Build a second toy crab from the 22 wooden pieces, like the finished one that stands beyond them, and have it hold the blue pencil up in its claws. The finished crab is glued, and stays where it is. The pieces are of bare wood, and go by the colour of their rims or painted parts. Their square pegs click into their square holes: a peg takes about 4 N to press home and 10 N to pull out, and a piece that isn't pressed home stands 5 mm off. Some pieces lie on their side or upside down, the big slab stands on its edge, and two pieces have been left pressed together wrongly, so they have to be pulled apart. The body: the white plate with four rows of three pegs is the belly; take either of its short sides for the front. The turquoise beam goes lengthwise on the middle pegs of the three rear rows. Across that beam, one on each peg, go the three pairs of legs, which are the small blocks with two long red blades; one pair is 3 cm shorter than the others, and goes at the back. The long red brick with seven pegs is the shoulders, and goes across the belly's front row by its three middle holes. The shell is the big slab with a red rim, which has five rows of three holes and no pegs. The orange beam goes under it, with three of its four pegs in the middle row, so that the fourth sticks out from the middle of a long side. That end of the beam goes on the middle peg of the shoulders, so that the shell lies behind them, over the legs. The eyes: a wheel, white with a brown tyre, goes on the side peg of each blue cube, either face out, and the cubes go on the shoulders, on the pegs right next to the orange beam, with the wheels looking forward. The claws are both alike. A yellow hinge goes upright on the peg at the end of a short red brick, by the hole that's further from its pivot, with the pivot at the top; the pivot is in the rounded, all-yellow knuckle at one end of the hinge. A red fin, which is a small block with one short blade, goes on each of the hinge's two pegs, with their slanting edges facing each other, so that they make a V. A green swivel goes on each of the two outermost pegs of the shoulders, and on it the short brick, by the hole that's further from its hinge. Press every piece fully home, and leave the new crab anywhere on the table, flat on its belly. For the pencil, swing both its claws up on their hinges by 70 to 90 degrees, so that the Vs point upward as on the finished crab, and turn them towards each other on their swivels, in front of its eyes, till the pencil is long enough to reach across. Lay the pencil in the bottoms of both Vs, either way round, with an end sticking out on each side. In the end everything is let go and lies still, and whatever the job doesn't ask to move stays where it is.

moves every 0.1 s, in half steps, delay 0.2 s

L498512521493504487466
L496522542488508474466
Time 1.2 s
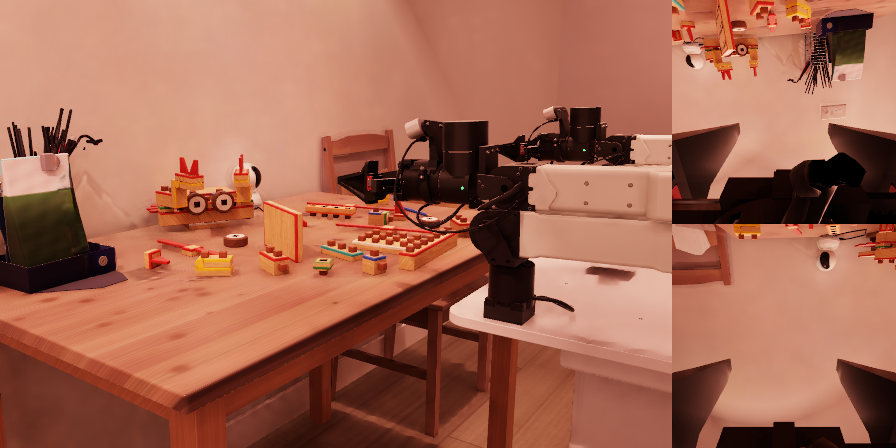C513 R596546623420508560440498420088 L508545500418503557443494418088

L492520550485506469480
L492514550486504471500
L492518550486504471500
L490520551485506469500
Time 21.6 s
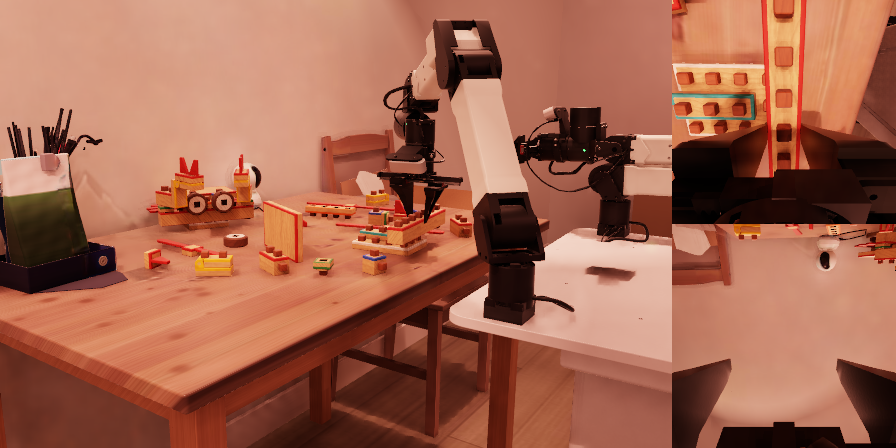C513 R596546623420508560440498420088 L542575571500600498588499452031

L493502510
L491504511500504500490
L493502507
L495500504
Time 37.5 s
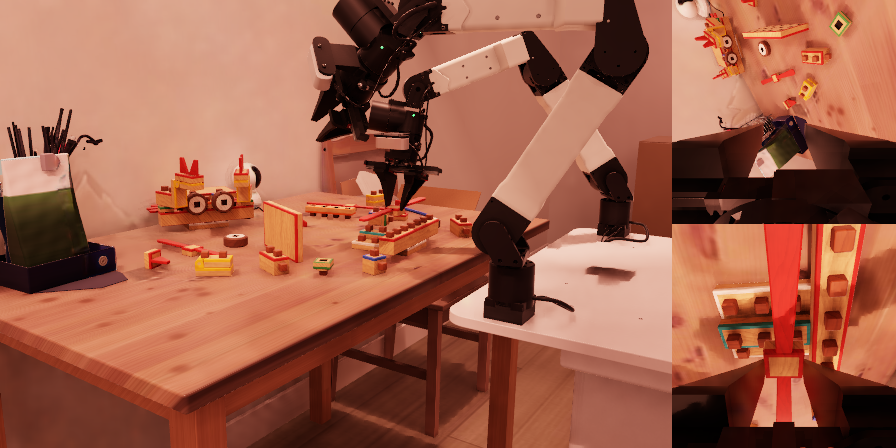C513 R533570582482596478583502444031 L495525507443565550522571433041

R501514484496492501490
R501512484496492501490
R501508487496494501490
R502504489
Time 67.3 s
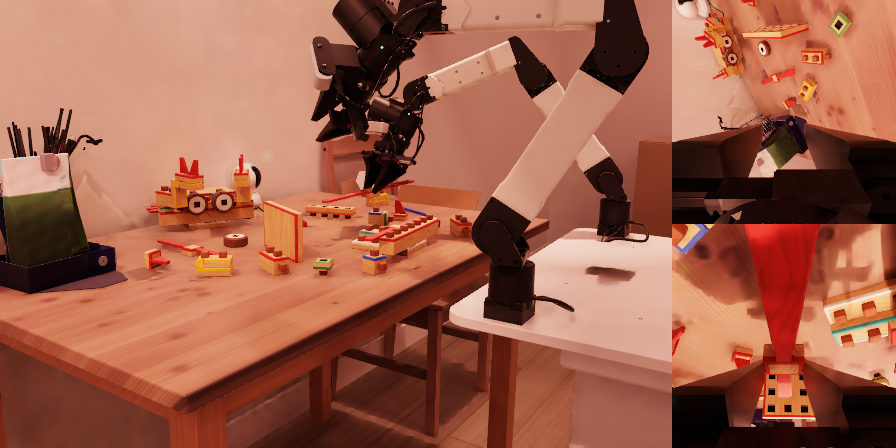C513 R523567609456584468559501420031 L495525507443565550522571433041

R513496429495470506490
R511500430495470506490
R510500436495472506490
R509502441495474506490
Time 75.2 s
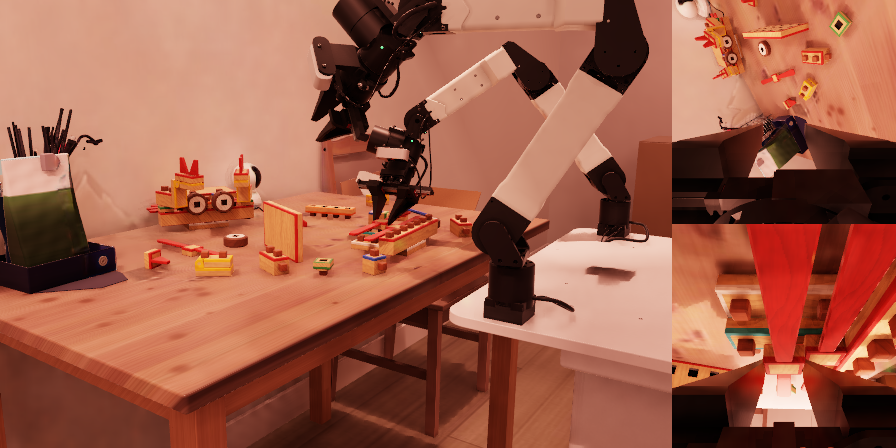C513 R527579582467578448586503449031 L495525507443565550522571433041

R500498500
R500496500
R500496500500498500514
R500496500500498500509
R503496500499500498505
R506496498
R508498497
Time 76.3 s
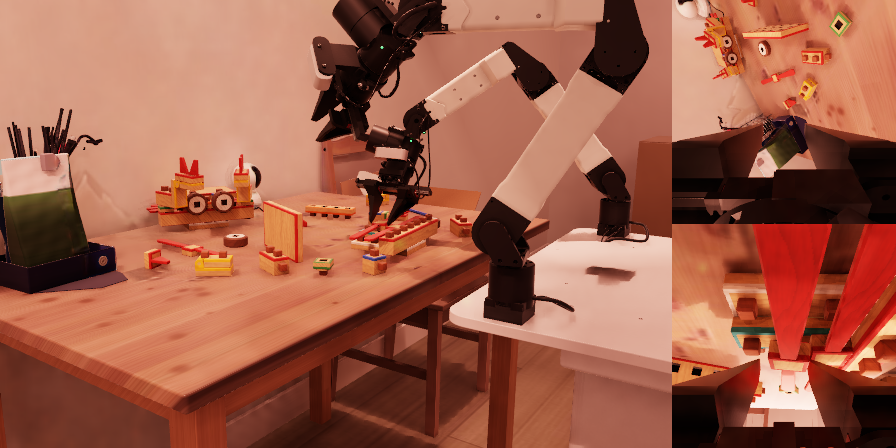C513 R526579582466579448586504449039 L495525507443565550522571433041

R490472500499500506500
R491478501500500507471
R491482501500500507471
R491482501499500506484
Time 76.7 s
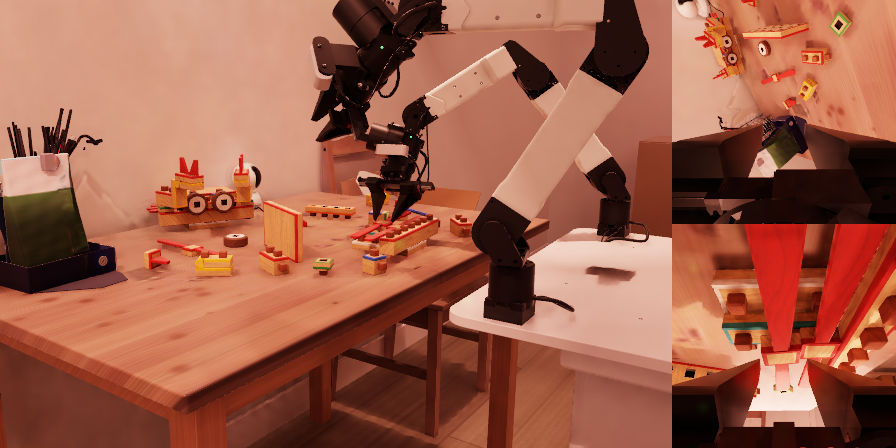C513 R528577582470580448586500449033 L495525507443565550522571433041

R491484501499500506500
R493486500
R496490501
R496494501
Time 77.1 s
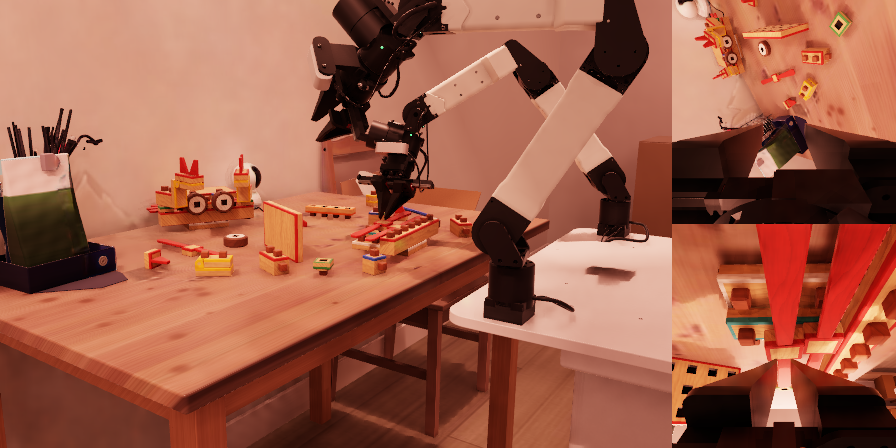C513 R527576582469579448586501449011 L495525507443565550522571433041

R497504500
R497512500
R501518502
R504520502500500497500
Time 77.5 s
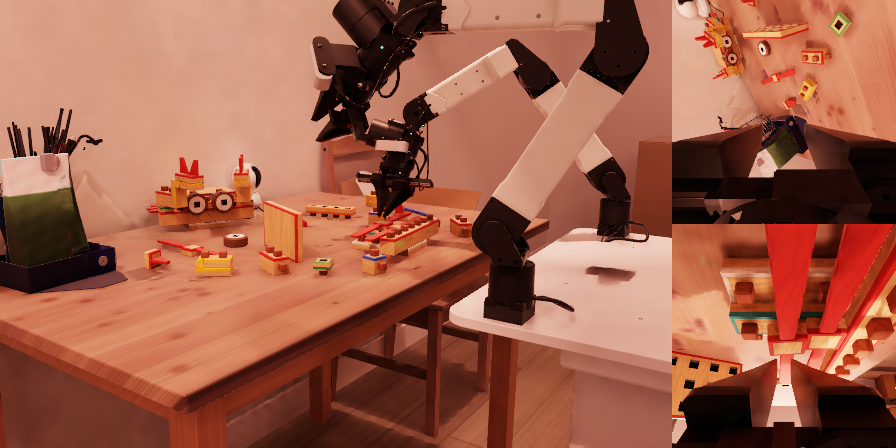C513 R526575582467579448586502449011 L495525507443565550522571433041

R507522503501500494500
R508524504503502493500
R509524506503502493500
R507526507504502492500
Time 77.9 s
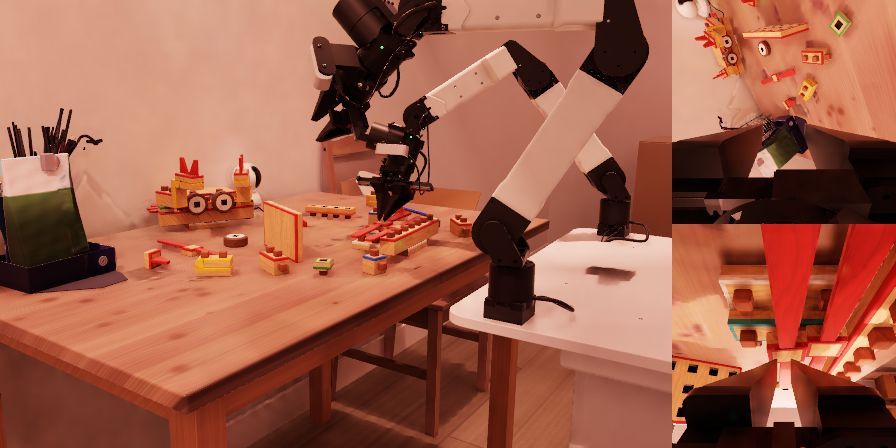C513 R527577582468579448586501449011 L495525507443565550522571433041

R507524507504502492500
R510528507504502492500
R513534511506502491500
R511532509506502491500
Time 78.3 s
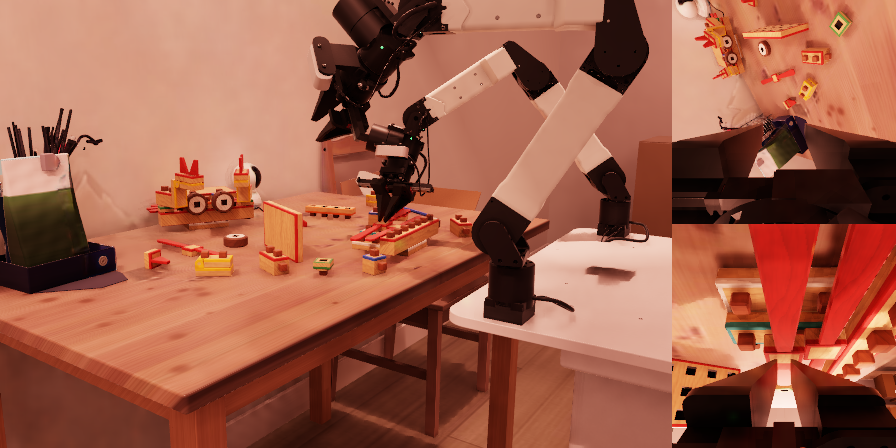C513 R527577581468579447586501449011 L495525507443565550522571433041

R511532509507502490500
R511530509507502490500
R511530509506502491500
R511530509507502493500
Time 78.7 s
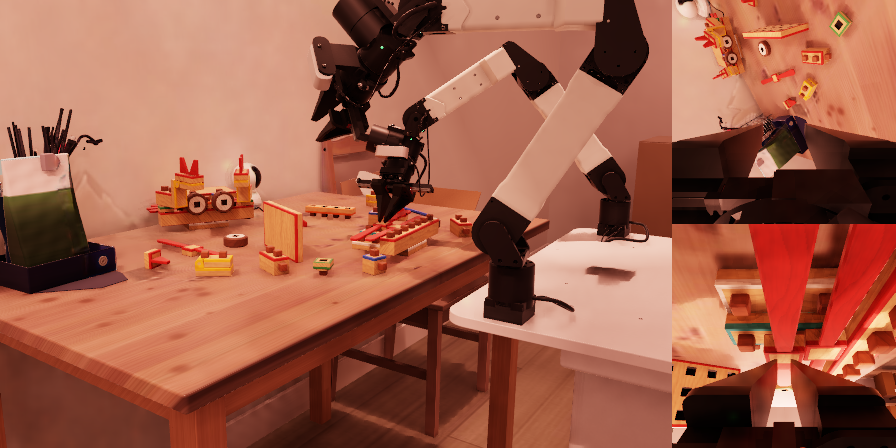C513 R527578581468578447586501449011 L495525507443565550522571433041

R511530509507502493500
R509524509507502493500
R507520507507502493500
R507520507507502493500
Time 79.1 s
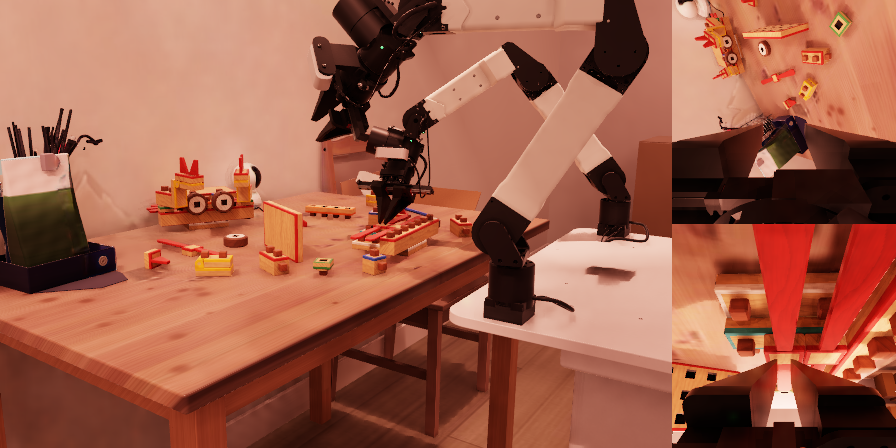C513 R527579582468579447586501449011 L495525507443565550522571433041

R509520509505502494500
R509520509506502495500
R507518507506502495500
R507520507505502494500
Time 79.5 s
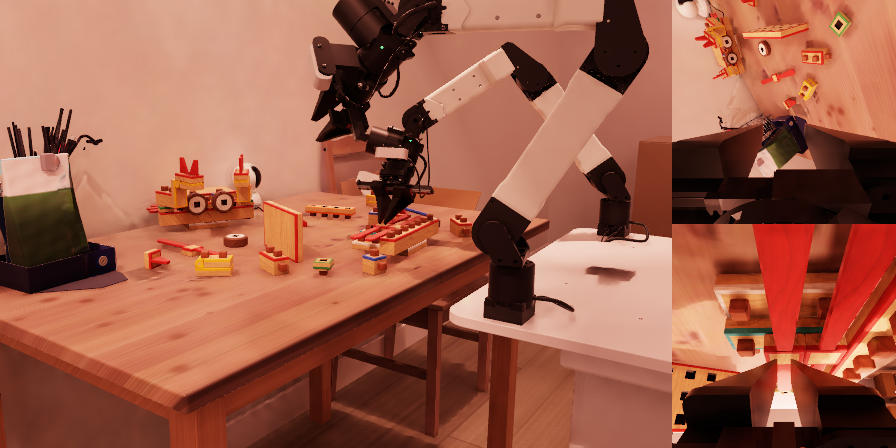C513 R527579582468579447586500449011 L495525507443565550522571433041

R507518507507502493500
R507518507507502493500
R507518507506502495500
R507520507506502495500
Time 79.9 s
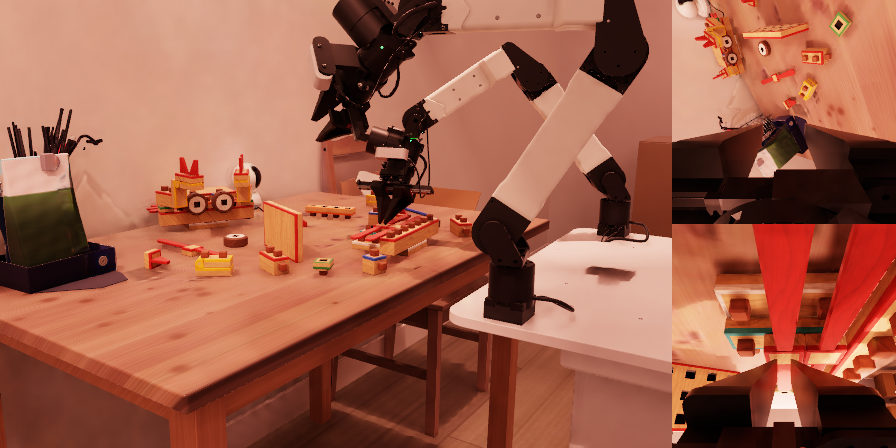C513 R527579582469579447586500449011 L495525507443565550522571433041

R507520507506502495500
R507518507505502494500
R507518507507502493500
R505510506505500496500 L483516517494506505513
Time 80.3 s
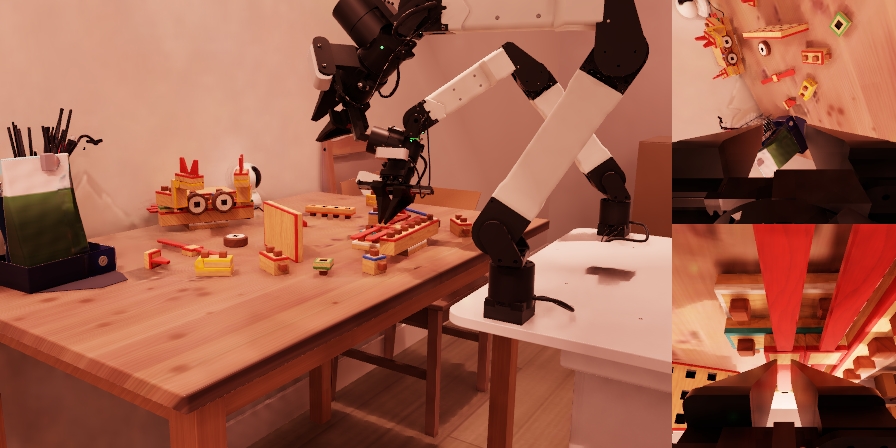C513 R527579582468579447586501449011 L495525507443565550522571433041

R501502504504500499500 L463532534486512508513
R501502504 L466528527487510509507
R500498503503500500500 L464526529487512512500
R496492501500500503500 L457530536485514513500
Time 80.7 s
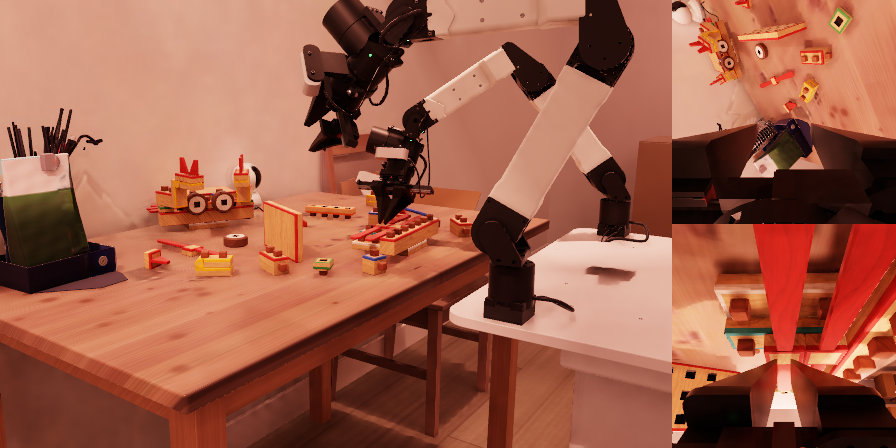C513 R527579582468579447586501449011 L491529510445567550518568429053

R493488500499500506500 L450540541482516513500
R494488499 L466522527488512511500
R500472503 L464520529488512511500
R505454506501502504500 L455528537485516513500
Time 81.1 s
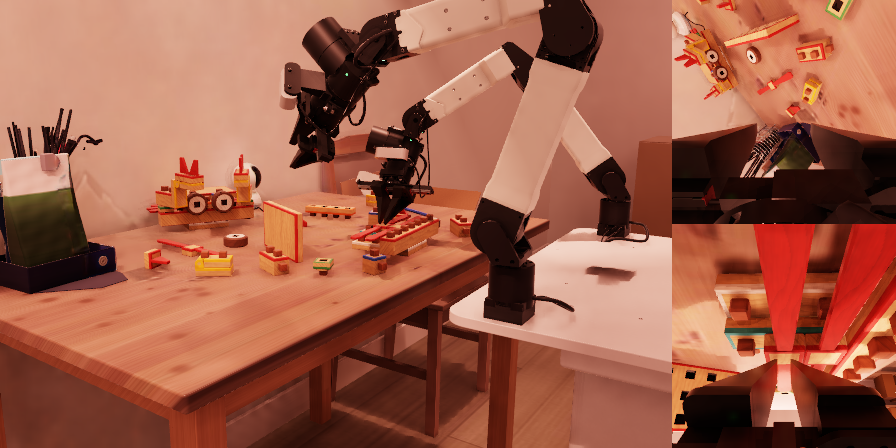C513 R527579582468579447586501449011 L484536516445569548508561422053

R507442510502502506500 L450538544482518513500
R502446503497502510500 L465524530487512512500
R517454517501506512500 L464522529487512512500
R532456531505510514500 L456530534484516512500
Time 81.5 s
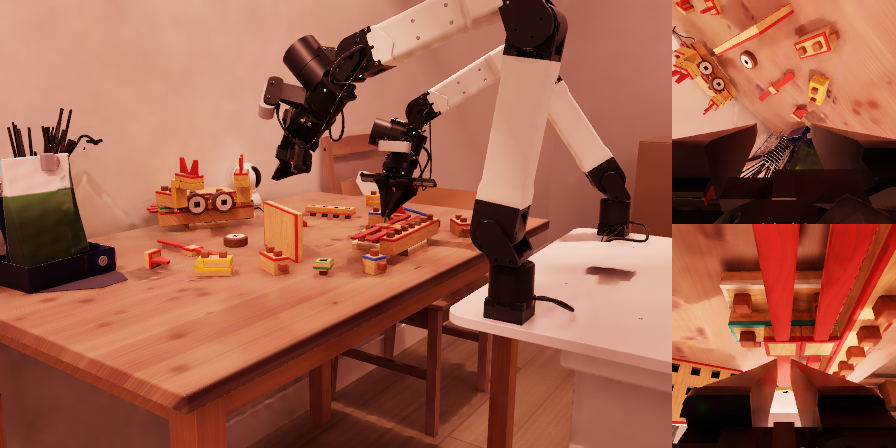C513 R529574584467581451585503448011 L476543524446570547495554416053

R535448541508512519500 L452540542481518511500
R519456526506508518500 L467526529487512509500
R522458526506508518500 L465524530488514511500
R532456534507510517500 L455530537485516511500
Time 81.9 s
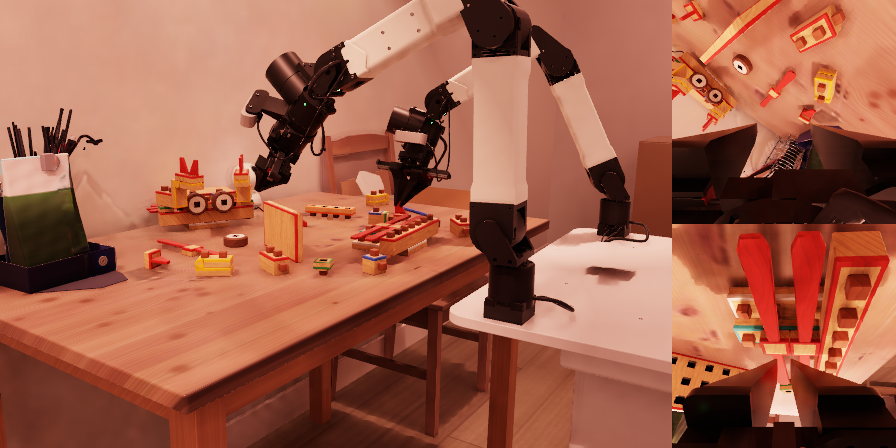C513 R537569591461582459581511443011 L469550530447571546485545412053

R536448543511512519500 L451542545482518513500
R520458528507508517500 L468530528487512509500
R522460526506508515500 L468528528487514509500
R532458534509510516500 L457532536485516511500
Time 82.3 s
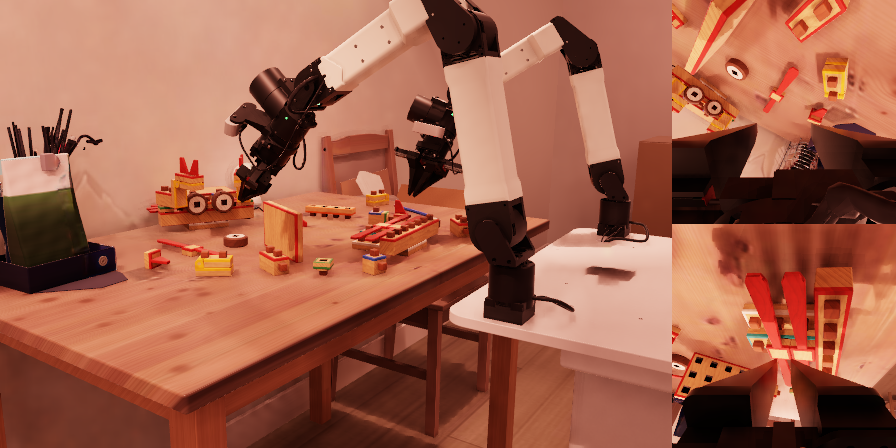C513 R544566597454583468576518438011 L462556536447572545474537411053

R539450543513512518500 L452544542481518511500
R520458528507506517500 L471532528486514508500
R522460526508508514500 L468530528486514508500
R533456533511510515500 L460536537484516509500
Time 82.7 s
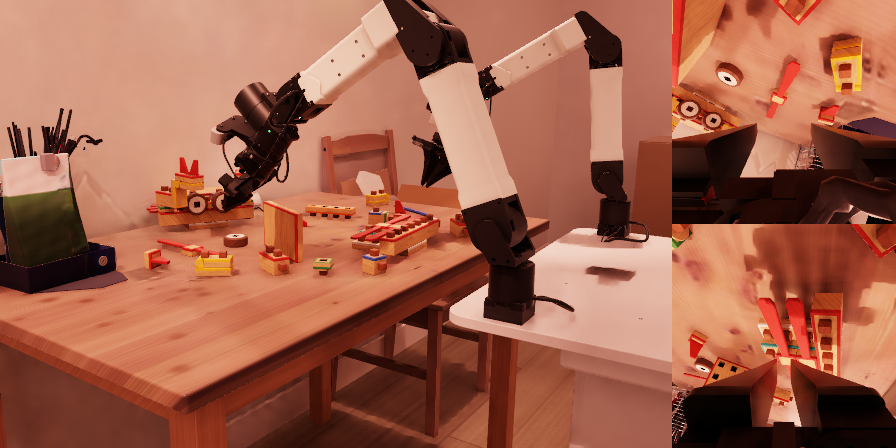C513 R553561605448583480570528434011 L454563543447573544463526411053

R540450542515512517500 L456548542481518508500
R523462525508508514500 L474538526486514505500
R526464526509508513500 L472534526486514505500
R536458533512510513500 L461540535483516507500
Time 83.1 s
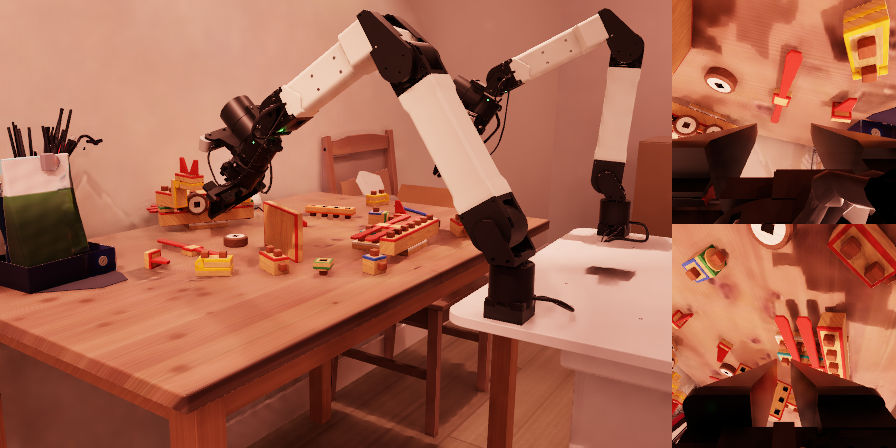C513 R560557611443582491563536432011 L447568549447573543454518413053

R543450543516514515500 L457552539479520508500
R525462524508506511500 L479542522485514503500
R526464526510506510500 L483534517490510503500
R536460533513510511500 L475532523491508504500
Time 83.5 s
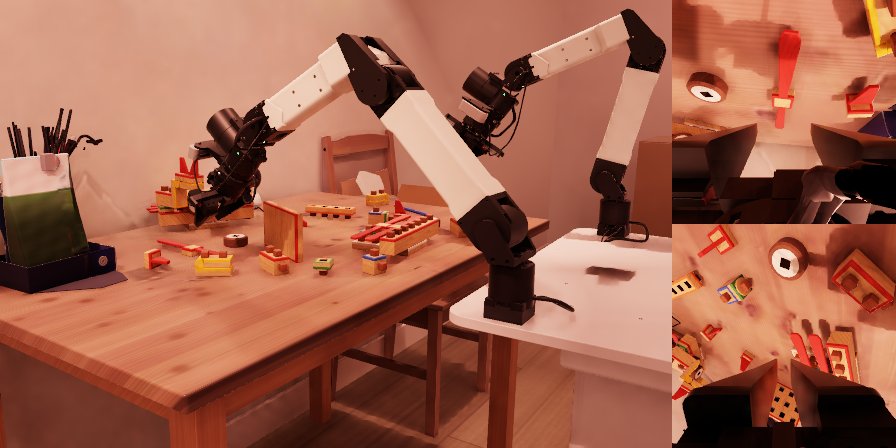C513 R568553618440580503556545430011 L439574555448574542444507417053

R545452542517514513500 L472542526488510504500
R526464523510506510500 L488538514490508500500
R526464523510506510500 L500524503493504497500
R530462528511508509500 L501510502
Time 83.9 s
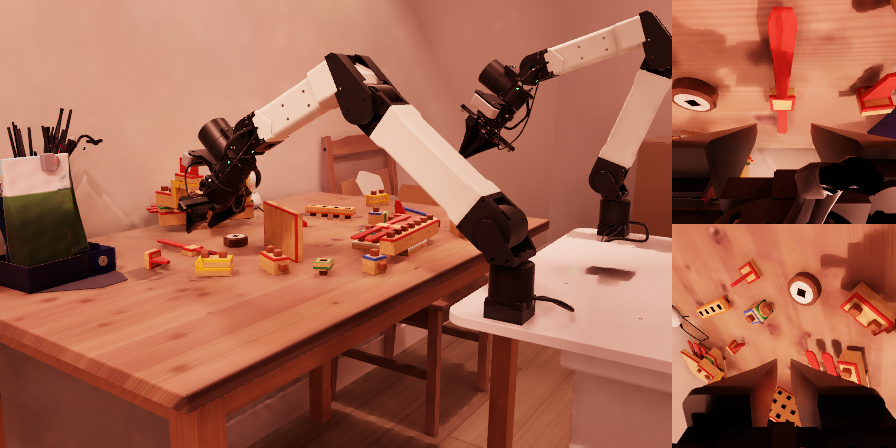C513 R576548625440578516549552430011 L434579559448575541439501421053

R532458531513510511500 L501510502
R526464523511508509500 L503516498
R511472509507502510500 L504516499
R507474507506500508500 L503512500
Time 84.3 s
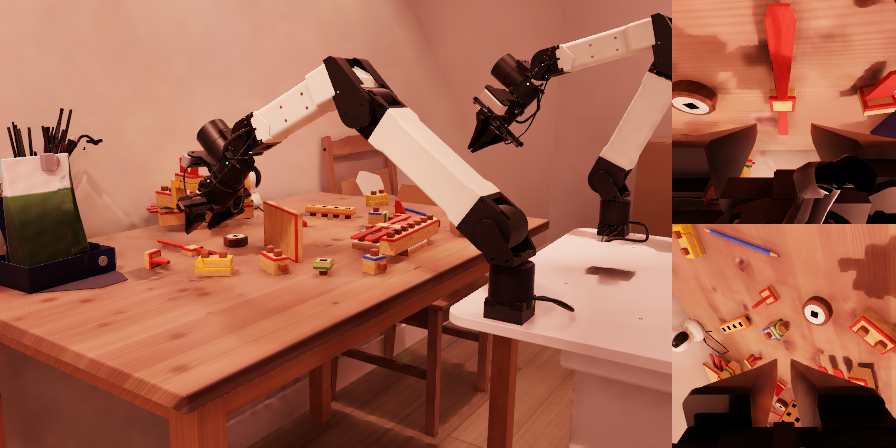C513 R583544631441576526543557430011 L434579559448575541438500421053

R509472509506502508500 L502506499
R509470509507502510500
R505472506505500511500
R504474505504500509500
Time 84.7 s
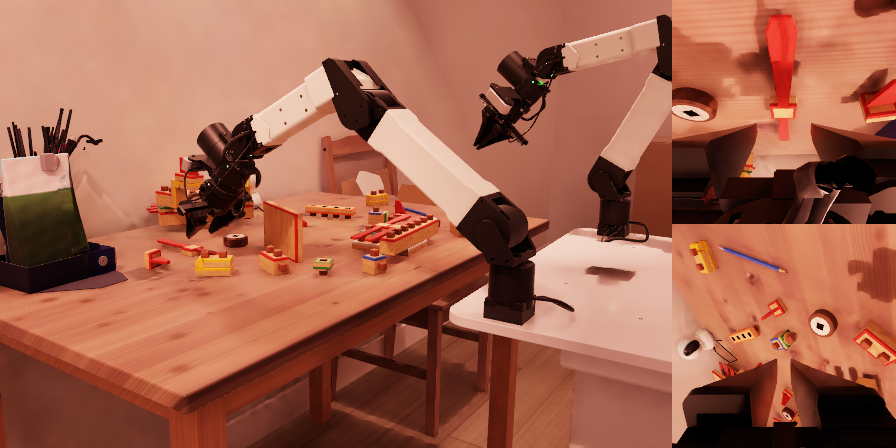C513 R587543634442575532540560431011 L434581559449576540438500421053

R502474503504500509500
R504474505504500509500
R504472505505500511500
R498474501504498509500
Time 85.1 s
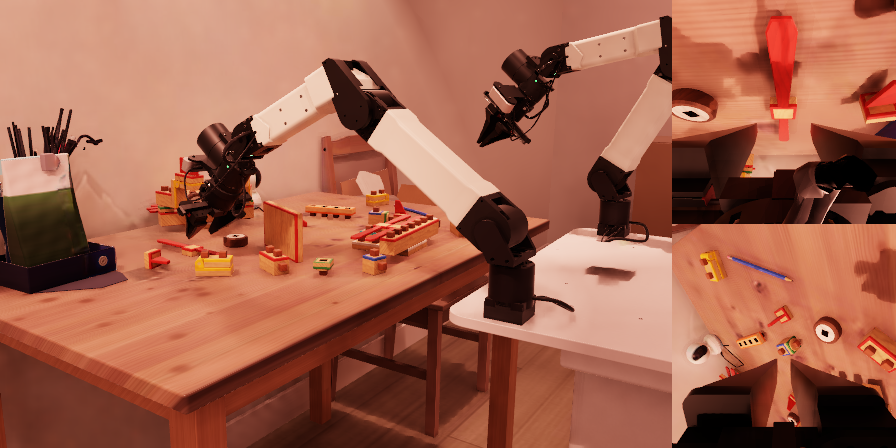C513 R589542636443574534539561431011 L434581559449576540438500421053

R493478497503496510500
R492480496501496509500
R491478494501496509500
R491478494501496509500
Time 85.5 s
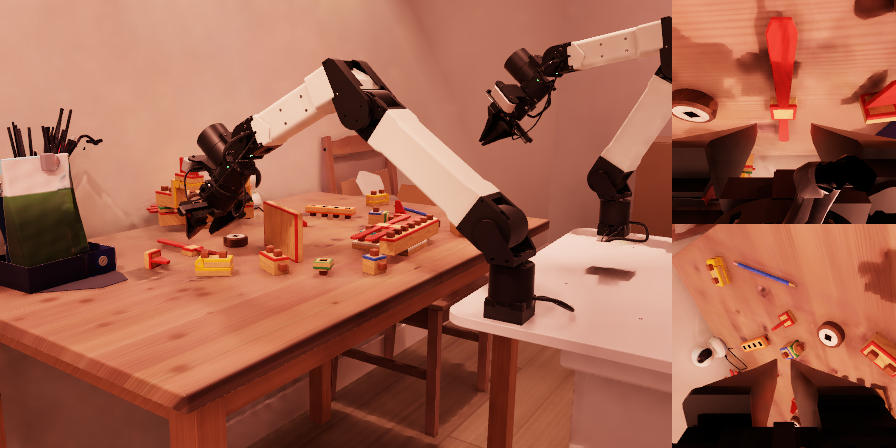C513 R590541637443574536538562432011 L434581559449576540438500421053

R491478494503496510500
R491482494501496509500
R493488497501498504500
R496494498
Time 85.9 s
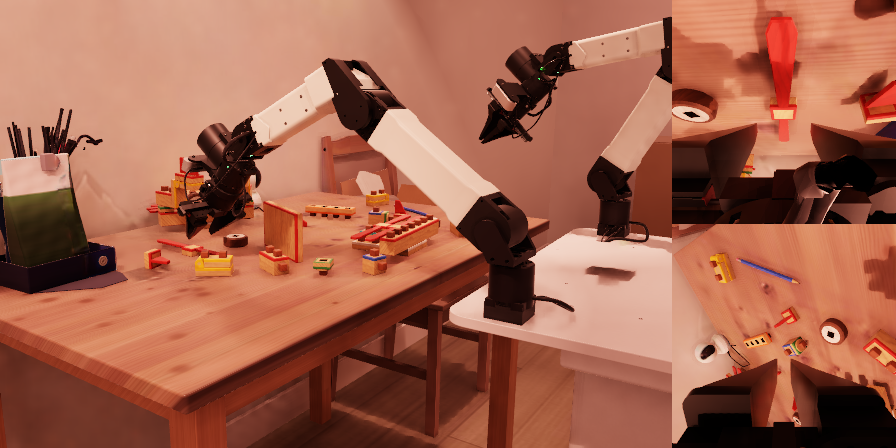C513 R589539637440572536537564433011 L434581559449576540438500421053

hold
hold
hold
L488518511
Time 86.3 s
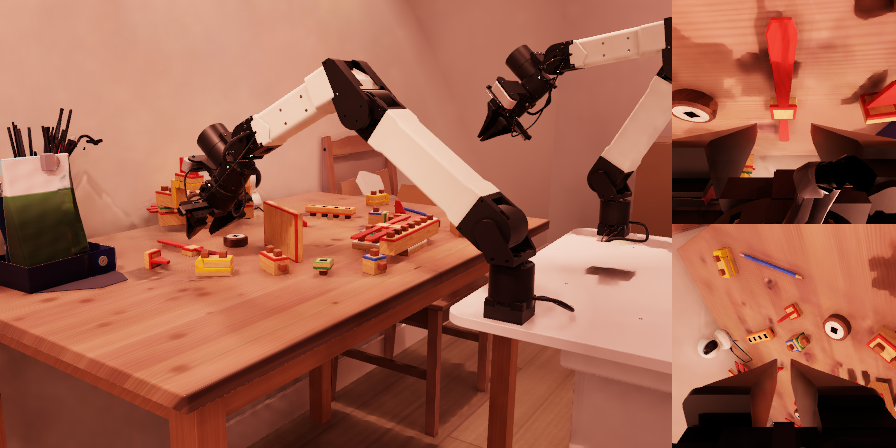C513 R589539636440571536536564433011 L434581559449576540438500421053

L476538522
L478546521
L483540515
L488520511
L492512506
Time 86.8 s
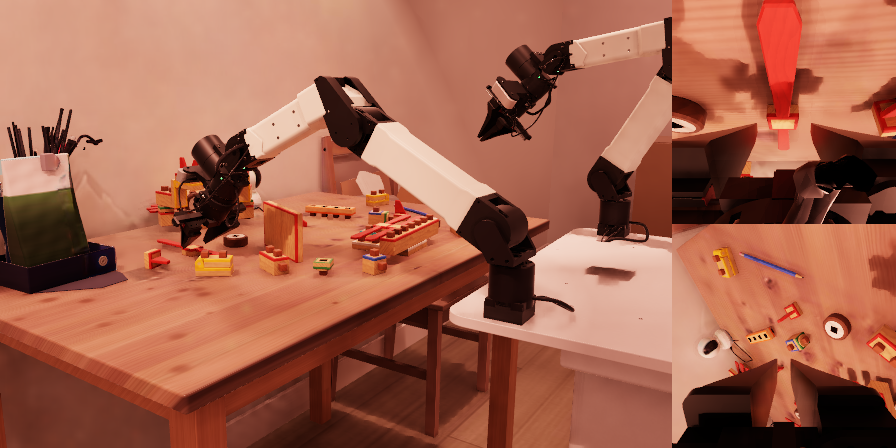C513 R589539636440571536536564433011 L430588563449576540438500421053

L497510502
L500508500
L502506499502500499465
L502504499502500499465
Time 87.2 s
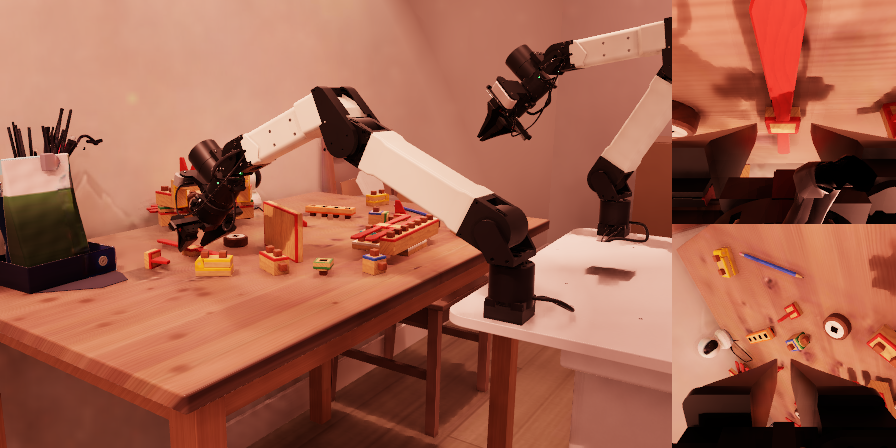C513 R589539636440571536536564433011 L429589564449576540438500421053

L501502502500500500479
L500496503501500502489
L498498501500498500489
L500500500500500500489
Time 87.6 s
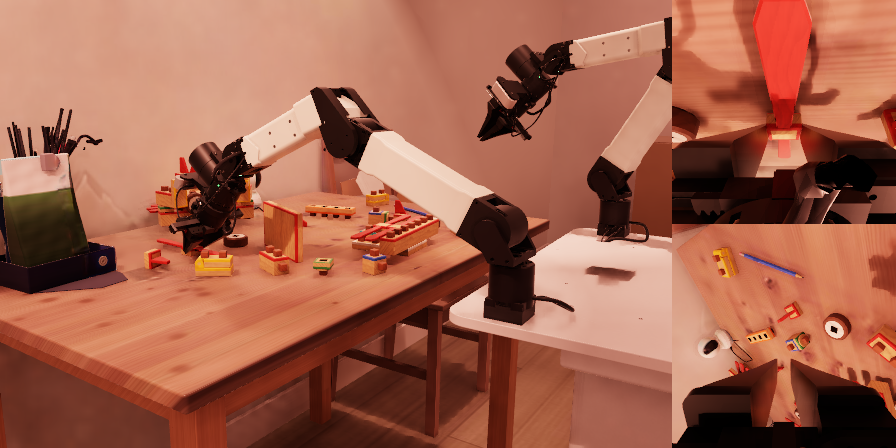C513 R589539636440571536536564433011 L429590564449576540438500421031

L503468500
L506442498
L530416491500508500490
L555410485497516500490
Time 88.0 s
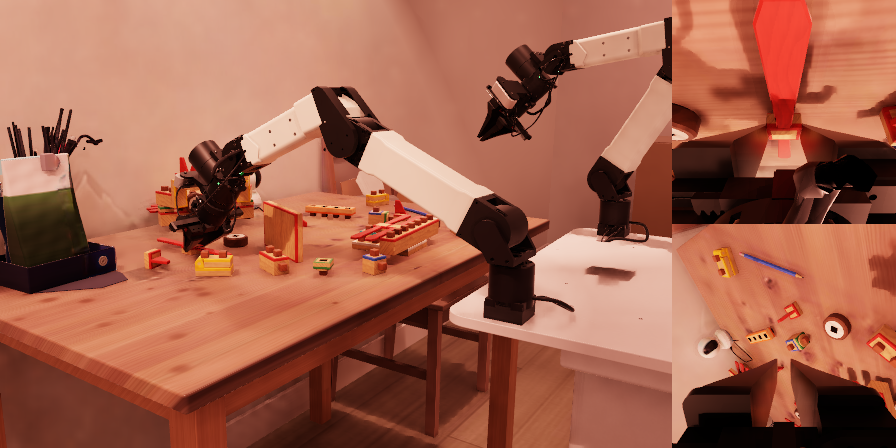C513 R589539636440571536536564433011 L429587563449576540438500421031

L581424489496528498490
L596440492493536497490
L592456500493536497490
L581464503494534499490
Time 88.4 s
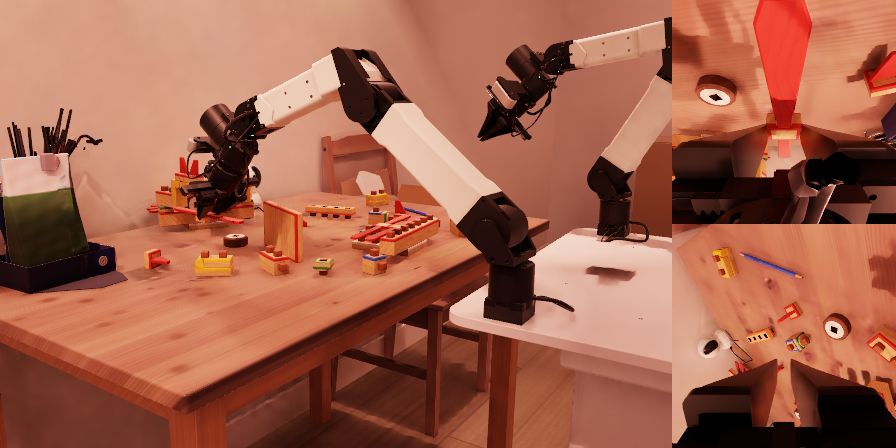C513 R589539636440571536536564433011 L440571560454577544430499429031

L568472502496530498490
L568474502496530498490
L572474504496532498490
L566478506496528498490
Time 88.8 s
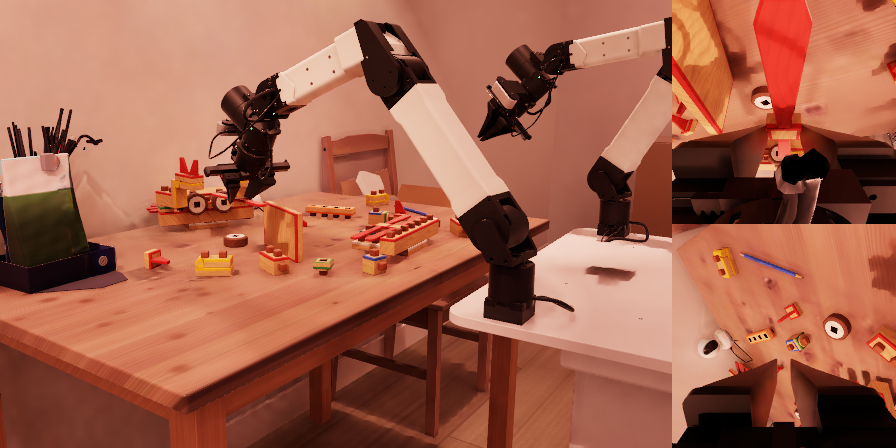C513 R589539636440571536536564433011 L456563560466579551416498446031

L567480508498530497490
L575482508498532497490
L565486508499528498490
L565486512500530500490
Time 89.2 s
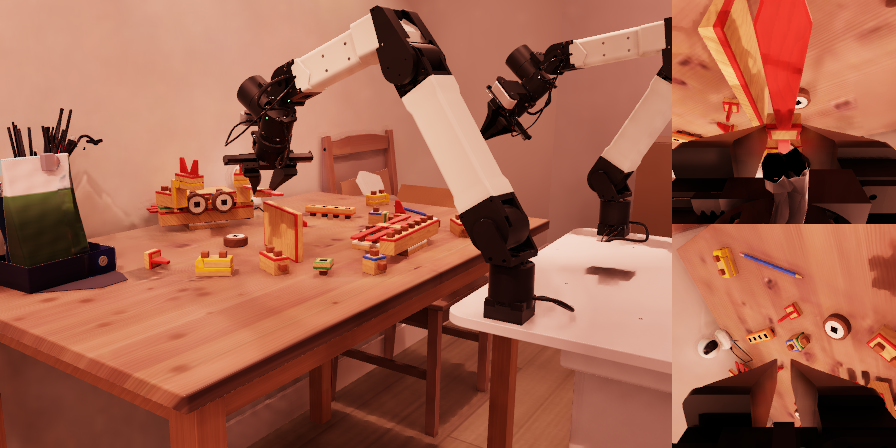C513 R589539636440571536536564433011 L466560561475581554408498460031

L571490513499534498490
L560490511499528498490
L562494514500528497490
L571496516500532497490
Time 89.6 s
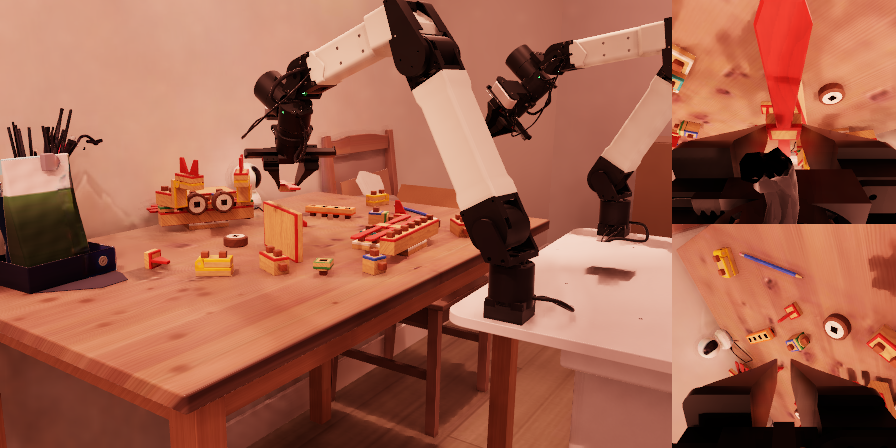C513 R589539636440571536536564433011 L478557563486581557403499478031

L559496514502528499490
L562498517503530498490
L570502521503534498490
L553502516503526498490
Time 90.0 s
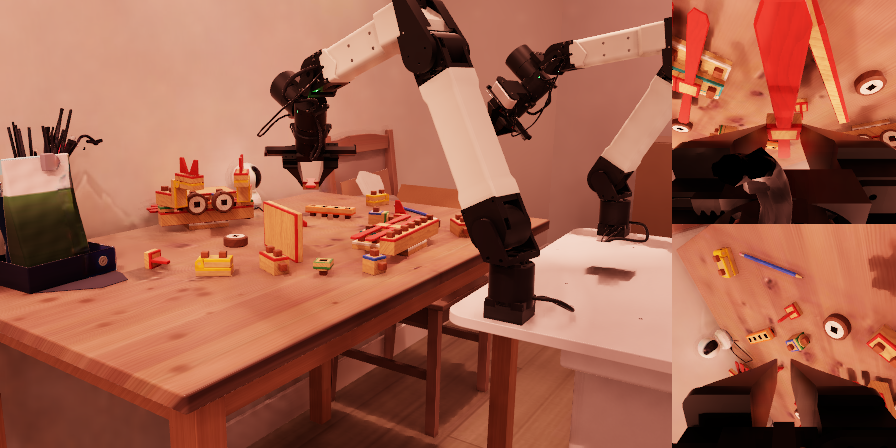C513 R589539636440571536536564433011 L489557566496581559400499495031

L558506519503528498490
L565510525503534498490
L551508520503526498490
L555518525505528496490
